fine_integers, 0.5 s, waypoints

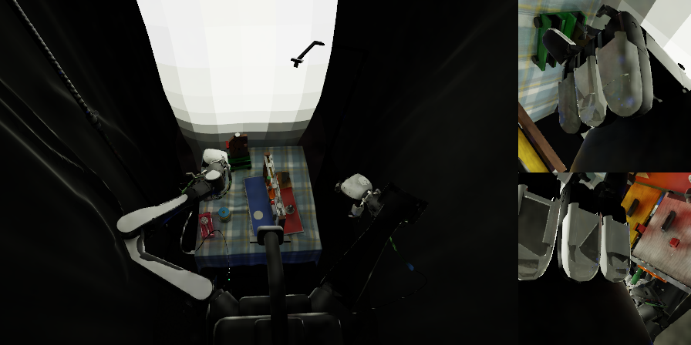R 362 -324 124, -6 46 -89, -94 -33 -11, 85, tips 37 131 72, 41 19 87, 26 79 3, 39 82 -12, 57 74 -22. L 493 180 123, -1 -17 -99, 99 10 -3, 43, tips 22 -107 82, 23 -42 87, 19 -76 14, 35 -76 4, 52 -75 -7. Camera -126 46 1162, 52 -3 -85, -4 -100 1
36159,-32408,12397,-22619,15601,4485,8513,3693,13114,7195,4100,1910,8725,2584,7939,344,3908,8185,-1205,5669,7365,-2158,49327,18002,12259,20299,22487,-2063,4303,2180,-10685,8185,2336,-4235,8729,1876,-7609,1436,3507,-7551,355,5182,-7492,-695

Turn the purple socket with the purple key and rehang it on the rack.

36173,-32389,12402,-22622,15588,4487,8822,3693,13112,7195,4116,1979,8723,2584,7939,343,3906,8185,-1208,5664,7364,-2165,49761,23437,12863,22584,25038,1701,5301,2138,-10911,8218,2320,-4078,8774,1876,-7609,1435,3509,-7551,357,5182,-7492,-695
